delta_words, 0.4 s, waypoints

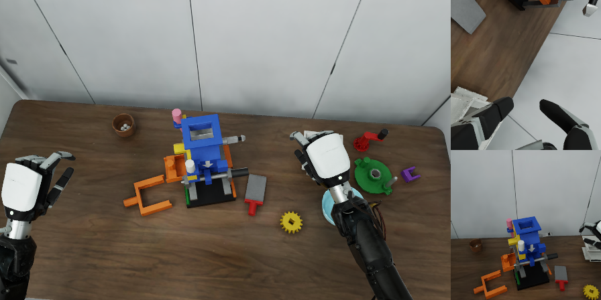R 176 827 416, -29 70 66, -44 -71 55, 29, tips -4 132 181, -6 178 177, -16 123 108, -30 128 112, -51 130 118. L -350 757 334, 51 59 62, 31 -80 52, 20, tips 45 142 167, 43 179 163, 39 129 100, 54 131 101, 76 130 103. Camera 1005, 0 90 44, 100 0 0

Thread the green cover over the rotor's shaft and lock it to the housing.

R right 111 down 32 away 14 tipnear 10 cw 2 tipright 26 open 7t500501500i500500500m500500500 L right 0 open 5t500500500i500500500
